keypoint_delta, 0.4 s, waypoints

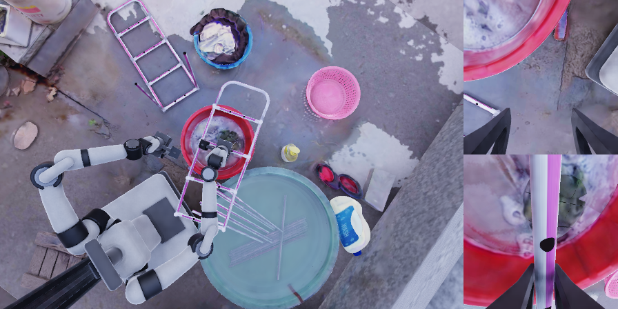R -22 1309 98, 16 97 21, 32 -25 91, 16. L -293 1266 102, 20 98 -8, -44 2 -90, 53. Camera 1664, 1 100 5, 100 -1 0

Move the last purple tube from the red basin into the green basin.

R469532543502495515490504486 L499503500497499494500500502
